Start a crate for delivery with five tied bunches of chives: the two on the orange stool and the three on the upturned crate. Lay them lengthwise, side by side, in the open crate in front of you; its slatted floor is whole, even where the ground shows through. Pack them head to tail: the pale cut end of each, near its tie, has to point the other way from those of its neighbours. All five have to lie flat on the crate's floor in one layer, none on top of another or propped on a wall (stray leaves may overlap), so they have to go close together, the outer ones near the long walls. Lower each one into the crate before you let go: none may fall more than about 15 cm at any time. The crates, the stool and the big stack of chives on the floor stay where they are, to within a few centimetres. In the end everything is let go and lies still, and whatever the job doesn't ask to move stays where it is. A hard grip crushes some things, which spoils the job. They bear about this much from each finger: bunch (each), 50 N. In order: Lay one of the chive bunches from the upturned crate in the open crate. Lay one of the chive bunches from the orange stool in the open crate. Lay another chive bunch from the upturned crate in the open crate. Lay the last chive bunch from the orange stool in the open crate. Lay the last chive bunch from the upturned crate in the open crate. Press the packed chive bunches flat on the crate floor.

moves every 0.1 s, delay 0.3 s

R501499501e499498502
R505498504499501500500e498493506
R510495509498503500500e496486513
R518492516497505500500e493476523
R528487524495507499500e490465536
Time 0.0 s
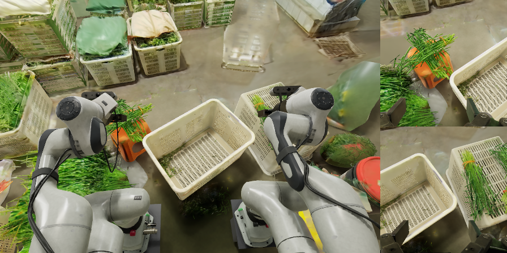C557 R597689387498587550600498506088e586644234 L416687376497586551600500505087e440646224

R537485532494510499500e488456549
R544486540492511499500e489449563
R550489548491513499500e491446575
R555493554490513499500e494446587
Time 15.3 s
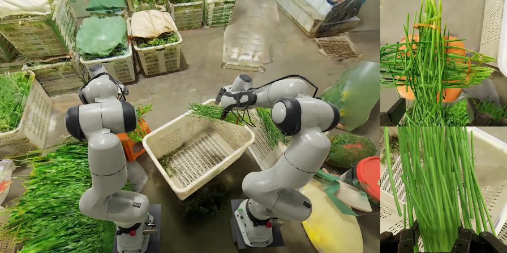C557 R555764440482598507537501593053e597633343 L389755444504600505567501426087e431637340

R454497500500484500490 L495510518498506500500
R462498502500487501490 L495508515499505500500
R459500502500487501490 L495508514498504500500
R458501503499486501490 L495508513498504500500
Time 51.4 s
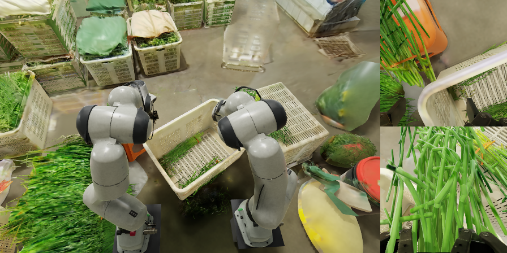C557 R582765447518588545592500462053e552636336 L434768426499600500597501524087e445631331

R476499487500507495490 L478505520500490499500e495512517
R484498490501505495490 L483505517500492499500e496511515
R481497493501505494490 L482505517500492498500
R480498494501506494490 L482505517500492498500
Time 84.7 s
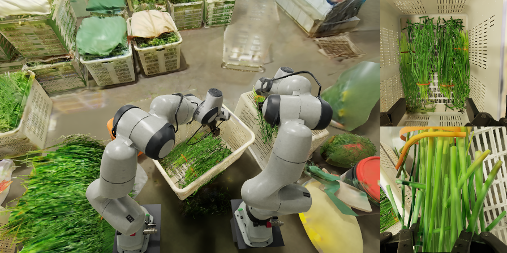C557 R629766451500600499599500512054e596640352 L533764409501600501560500420087e466637329

R501500503 L502501502
R500499502 L502501502
L502501502
L502501502
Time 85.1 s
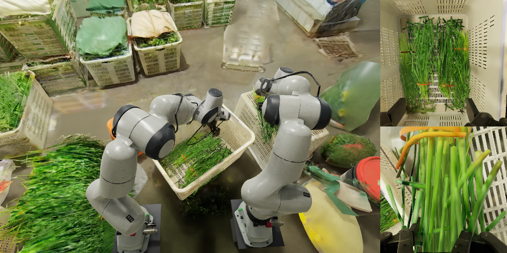C557 R629767452500600500599500512054e596641353 L533764409501600501560500420087e466637329

L502501502
L502502502
L502502501
L501502501
hold
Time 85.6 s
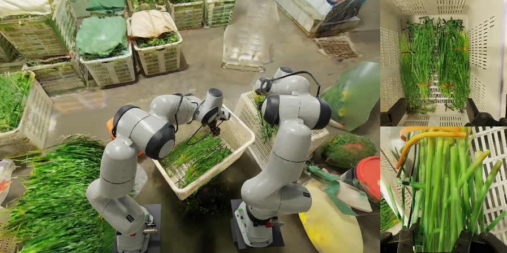C557 R629767453501600500599499513054e596641353 L533764410501600501560500420087e466637329

hold
hold
hold
hold
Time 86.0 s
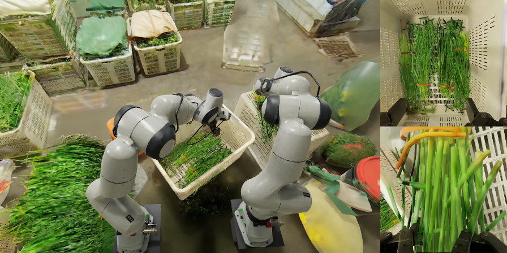C557 R629767453501600500599499513054e596641353 L533765410501600501560500420087e467637329

R486499494500503501490 L485497498
R472498489500506501490 L470496496
R459498484500509501490 L456494494
R462496483500507500490 L456493492
R459493480501508500490 L451488488
R458491478501508499490 L449485485
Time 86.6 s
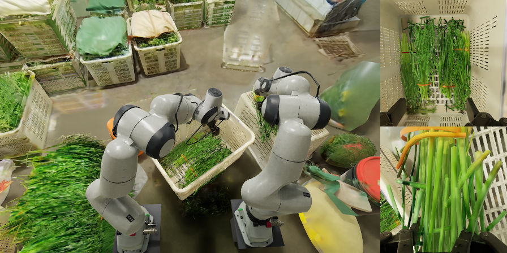C557 R626768452500600500600500509054e595641353 L531765411501600501561500421087e466637330

R456491476501510499490 L445484483
R464492478501508499490 L454486483
R464492477502508499490 L452486482
R464493477502508499490 L451487481
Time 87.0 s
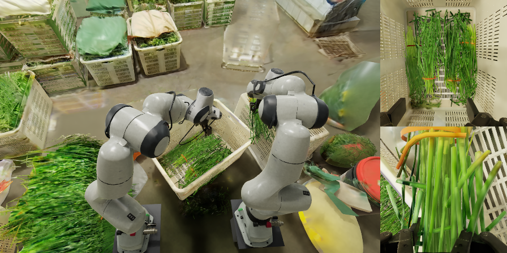C557 R614768450499600499600501500054e592639351 L519765412500600501561500421087e461634328

R461493475502509499490 L447487481
R467493478501507499490 L456488482
R465492478501508499490 L455488482
R464492478502509499490 L454487481
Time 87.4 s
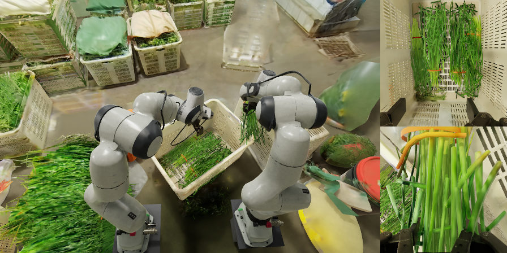C557 R603768446499600499600501491054e588636348 L507763410499600501561501420087e456629324

R461492477502510499490 L450487480
R468492479502507499490 L458488481
R466492477502507499490 L457488481
R464492477502508499490 L457488481
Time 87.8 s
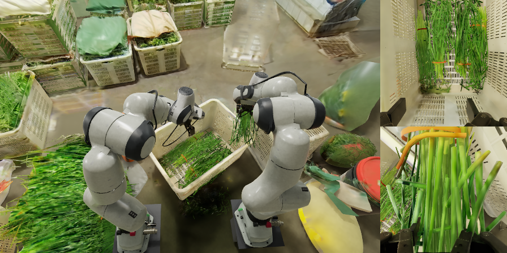C557 R592768442499600498598501481054e584633345 L495761409499600501560502420087e451626320

R459492476502510499490 L453488480
R468492479502508499490 L463489481500501497500
R466492479502508499490 L463489481500501497500
R465492479502508499490 L463489481500500497500
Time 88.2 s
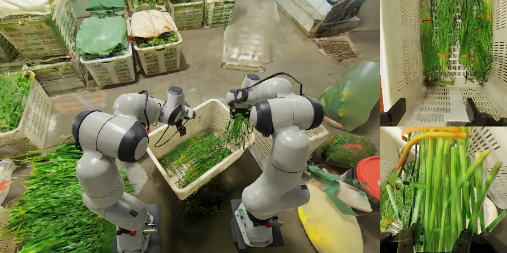C557 R581768438499600498596500473054e581631342 L482759408498600501560502420087e447623316

R461492477502510500490 L458489481499500497500
R469492480502507500490 L466490482500500497500
R467492479502507500490 L465490481500500497500
R465492479502508500490 L465490481500501497500
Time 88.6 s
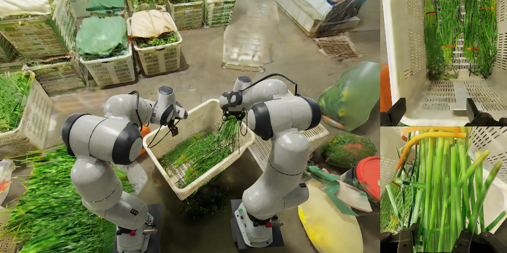C557 R570768433500600498593499464054e577630339 L471758406498600501560502420087e443622313

R461492478502510500490 L462489480500501497500
R469492481502507500490 L469490482
R467492480502508500490 L469490482
R466492480502508499490 L469490481
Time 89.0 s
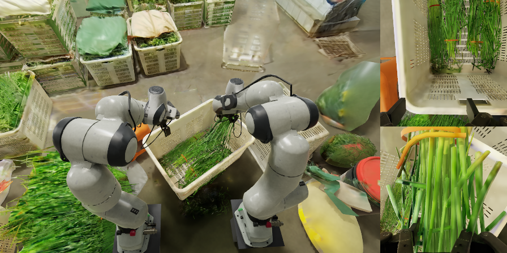C557 R560768430500600498590499457054e575629337 L462757405498600501560502420087e440620310

R462492478503510499490 L465490481
R470492481503507500490 L472491481
R468493480502508500490 L471491481
R467493479502509500490 L471491481
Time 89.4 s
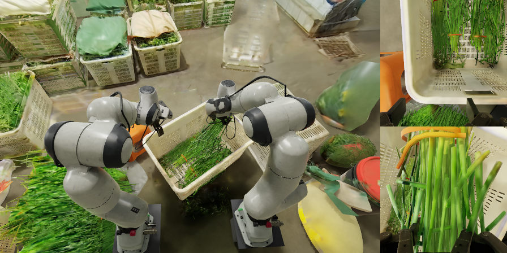C557 R548768426500600498585499448054e572628335 L451755404499600501560501420087e437619307

R463494479502510500490 L468491481
R471493482502507500490 L474492481
R470499482502508500490 L473491481
R470505482502510500490 L473491480
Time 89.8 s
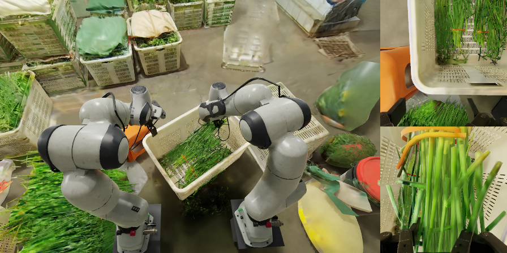C557 R537768421500600498580499440054e569628334 L443754403499600501561501420087e435619305

R466511482502513500490 L470491480
R474511486502510500490 L477492480
R478523488502508500490 L477492480
R482533492501506500490 L478491480
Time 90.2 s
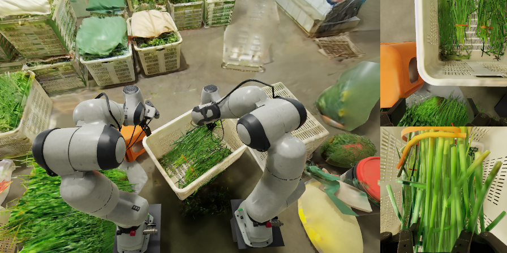C557 R526768417500600498574499433054e566628332 L435753403499600501561501421087e433618303

R484543493501506499490 L475491480
R488536495501505500490 L480492480
R490539497501504500490e486519521 L481492480
R493541500501504500490e486521523 L481492480
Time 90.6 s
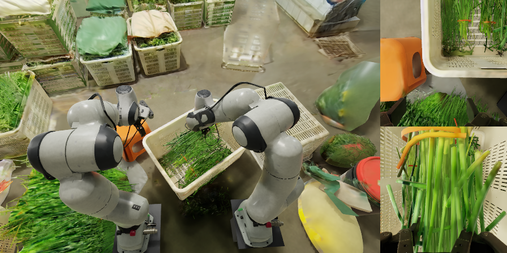C557 R519772413500600499569499427054e563629333 L428752402499600501561502421087e432618302

R495544503500505500490 L479492480
R498535505501503500490 L484493481
R500539506501503500490 L484493481
R500542506501504500490 L485493481
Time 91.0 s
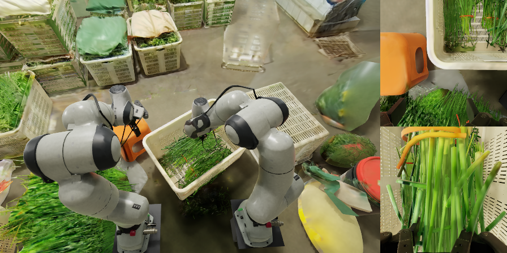C557 R516785410501600499565499424054e557635339 L421751401499600501561502421087e430618301

R500546505501504500490 L483492481
R500537505500504500490 L487493482
R499540505 L487492482
R499542505 L488492483
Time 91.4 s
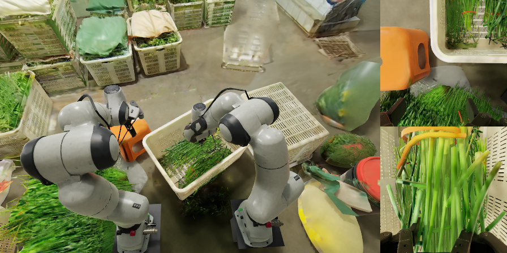C557 R516796411501600499562498422054e554642345 L415751400499600501561502421087e429618300

R499547505 L486492483
R500538503 L490493484
R500541503 L490492484
R500543503500502500490 L490492485499502499500
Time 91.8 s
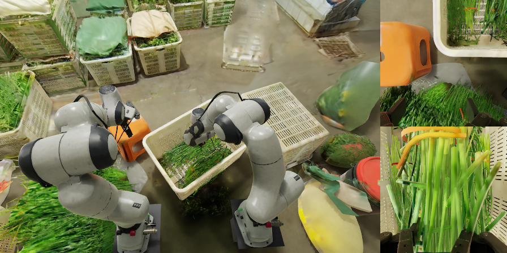C557 R516808411502600498561497421054e550649350 L410750399499600501561502421087e429618299

R500547503 L489492485
R500538503 L492492486
R501541503 L492492486
R501543503 L492492487
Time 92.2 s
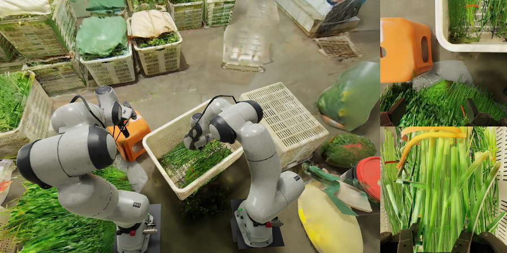C557 R516820411502600498561497421054e547658355 L406750398498600501561502421087e428618299

R501548503 L491492487
R501538503 L493492487
R502542502 L494492487
R502544502 L495492488
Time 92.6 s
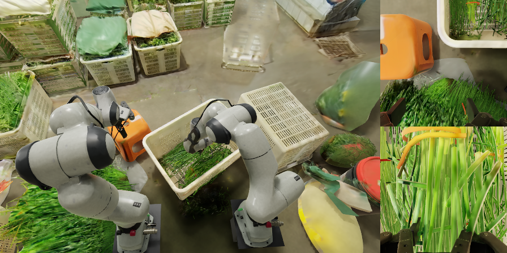C557 R516831411503600497560496420054e545668359 L403749398498600501561502421087e428618298

R502548502 L494492488
R502539502 L496492488
R502542502 L496492488
R502544503 L497492488
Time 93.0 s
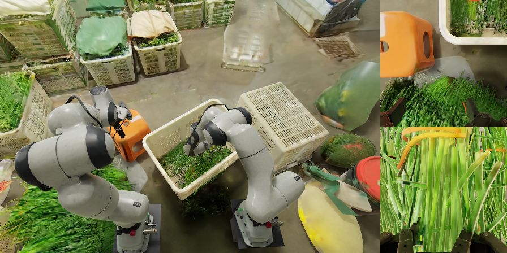C557 R515843411503600497560496420054e543678362 L401749397498600501561502421087e427618298

R502546503 L497492488
R503540502 L498493488
R503537502 L499493488
R503533502 L500493488
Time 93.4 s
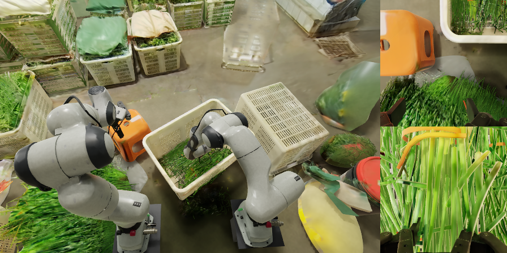C557 R515852411503600497560496420054e542687364 L400749397498600501561502421087e427618298

R503529502 L501493489
R503525502 L501493489
R504521501 L501493490
R504518500 L501495492
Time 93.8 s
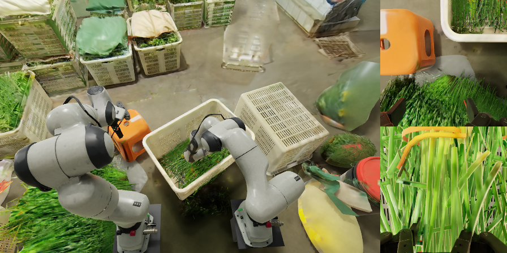C557 R515864411502600497560496420054e542698364 L399749397498600501561502420087e427618298

R504516499 L501498494
R504515499 L502502496
R505515499 L502504497
R506515498 L501504499
